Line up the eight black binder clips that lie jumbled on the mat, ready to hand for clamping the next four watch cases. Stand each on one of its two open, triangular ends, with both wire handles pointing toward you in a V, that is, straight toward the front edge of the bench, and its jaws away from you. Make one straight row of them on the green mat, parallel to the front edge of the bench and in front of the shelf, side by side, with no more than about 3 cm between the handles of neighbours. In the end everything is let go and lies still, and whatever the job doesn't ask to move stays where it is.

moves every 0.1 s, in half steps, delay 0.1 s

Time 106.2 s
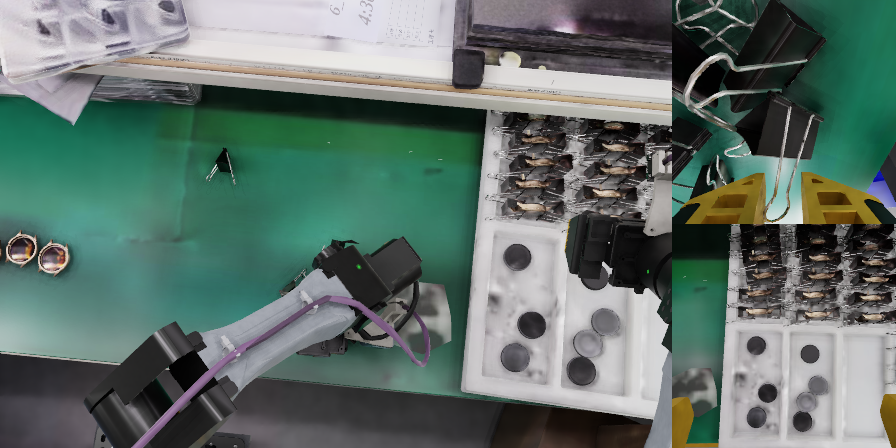C575 R579688299505586550600499491093 L493755283477597497492495400009

L507504511506500497492
L510506517510500497493
L510506517510500497493
L510506519510500497493
L510506517510500497493
L510506519510500497493
L495484507511498495493
L479462494515498490493
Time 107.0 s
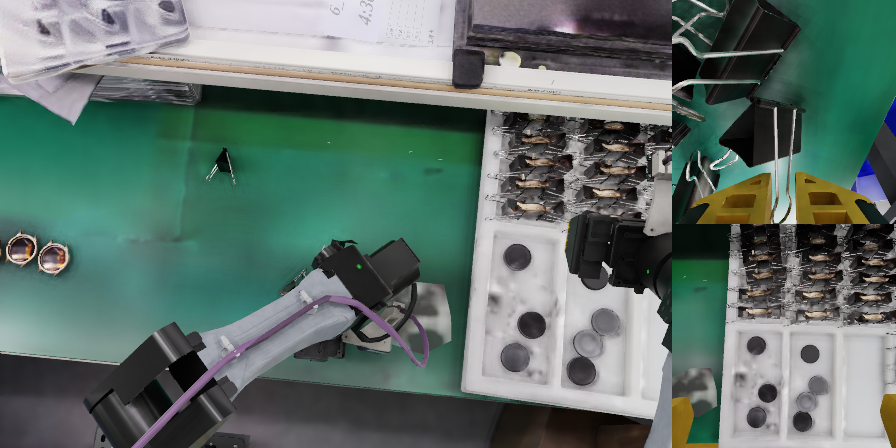C575 R579688299505586550600499491093 L493755282477597496493494400007

L470430498521488490493
L469402508525480489500
L492404535534458478500
L510418555541442471500
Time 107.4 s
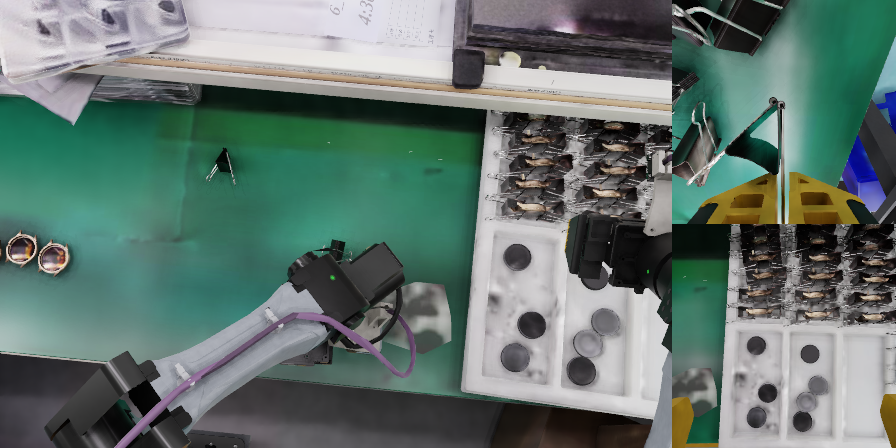C575 R579688299505586550600499491093 L489746283483598504500504400001

L516434565544432467499
L518442566548428464499
L516446571550424460499
L515450573549422458499
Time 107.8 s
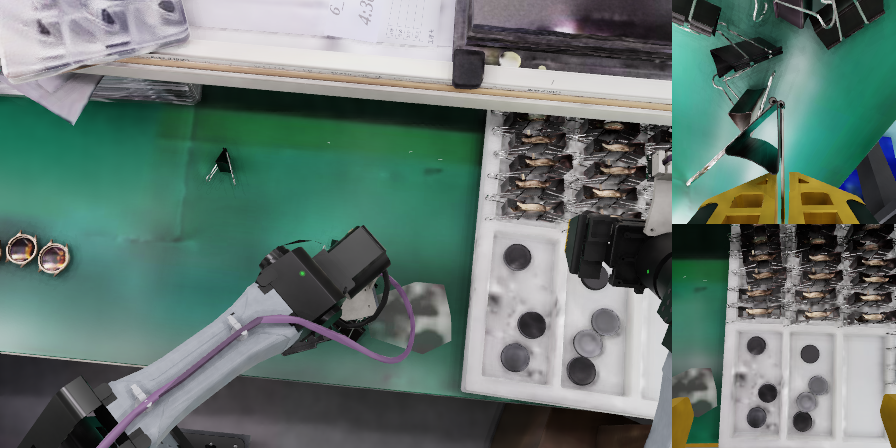C575 R579688299505586550600499491093 L489740290491598517532519407002

L507460574547422458499
L500470572546422460499
L499474577546422458499
L500474583547424458499
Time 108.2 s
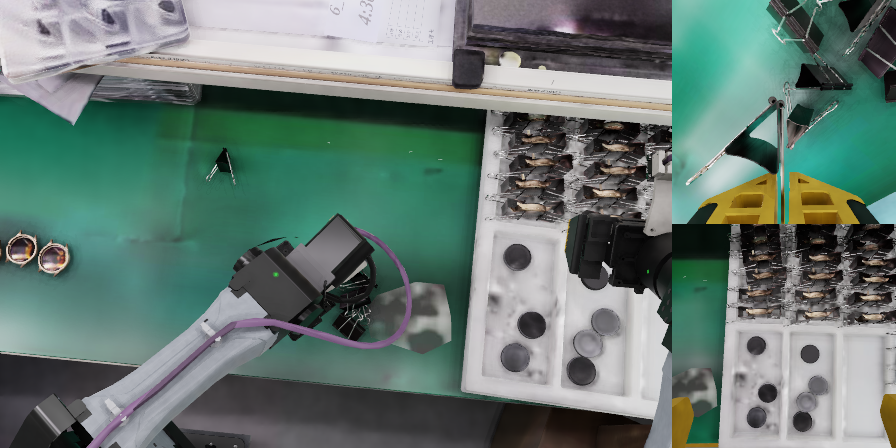C575 R579688299505586550600499491093 L486739298494595530565527429002

L500476591549424456499
L499478595551424454499
L498482603551424454499
L499486609553424452499
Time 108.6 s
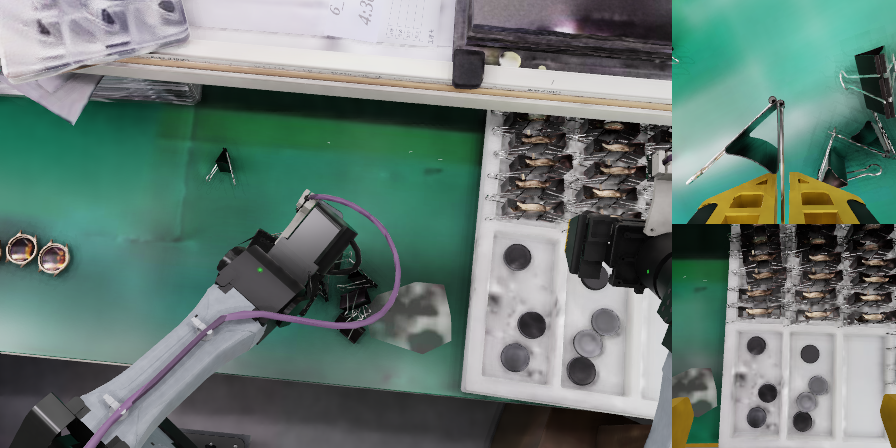C575 R579688299505586550600499491093 L483742307494590543589524461002

L499492617553424454499
L498504621551424454499
L498512623549426456499
L496510625551426456499
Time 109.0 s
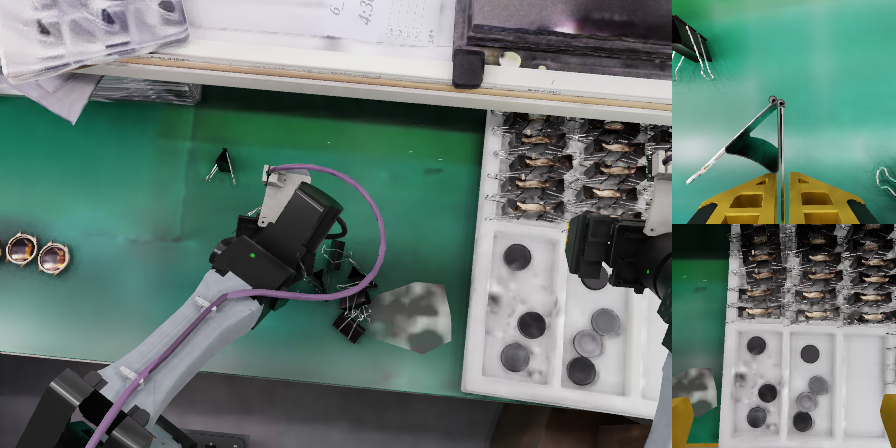C575 R579688299505586550600499491093 L480747320490584554599513499002

L501508611548436460499
L501504595542442465499
L503502574528460479499
L503504560515474490499
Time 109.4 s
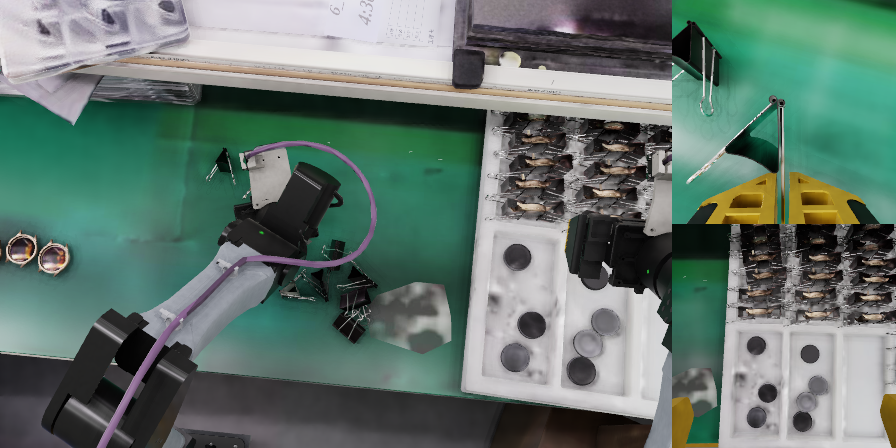C575 R579688299505586550600499491093 L478756330483579558597502526002

L506488552513484494499
L509472545517490494499
L510464537517492494499
L510464533517494494499
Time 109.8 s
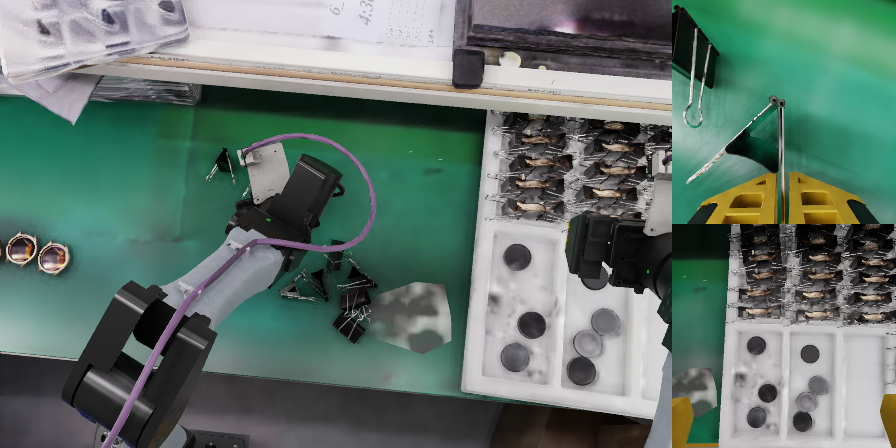C575 R579688299505586550600499491093 L478759332480580556595503530002

L510464535517494494499
L510464533517494494499
L510464533517494494499
L510464533517494494499
L508464533517494494499
L510464533517494494499
L510468531515494494499
L507470527515494494499
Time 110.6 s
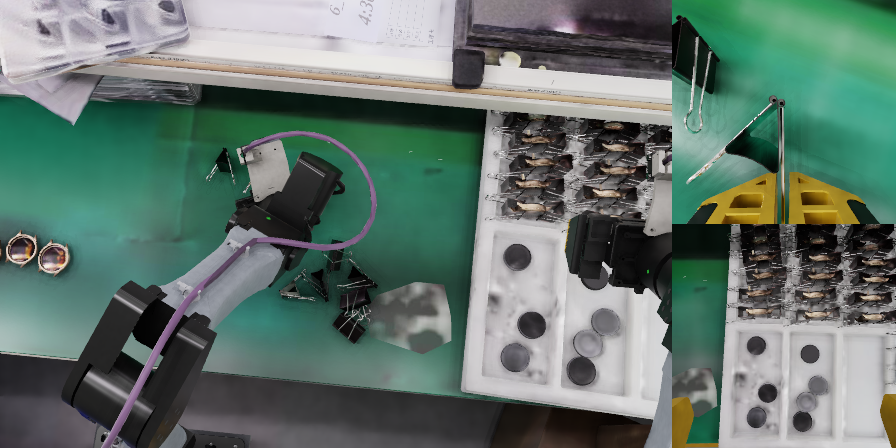C575 R579688299505586550600499491093 L478758333480580557595502530002

L507472527513496494499
L507474525514496496499
L509474525514496496499
L509474525514496496499
L509474525513496494499
L509474525513496494499
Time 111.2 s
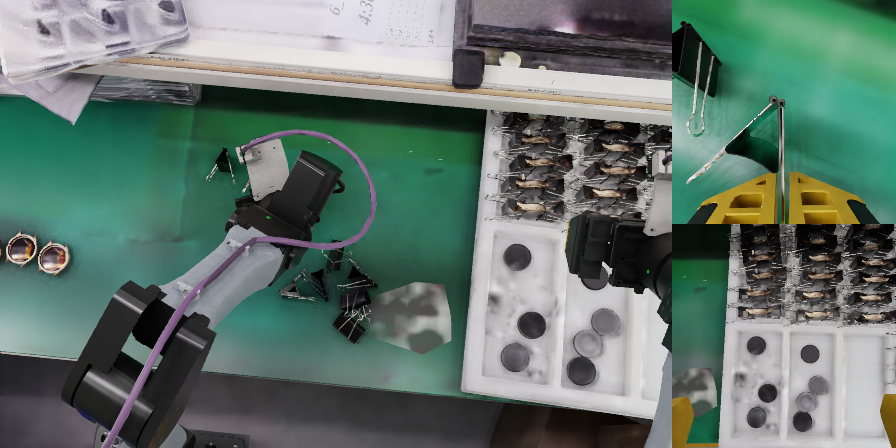C575 R579688299505586550600499491093 L478758334480579557595501531002

L511474523513496494499
L511474525513496494499
L511474525513498494499
L511474525514498496499
L511474525514498496499
L511474525513498494499
L511474525513498494499
L511474525509498495499
L511474525499500492499
L511474525487500489499
L508478517475502489499
L508488501466506488499
L507498489469506490499
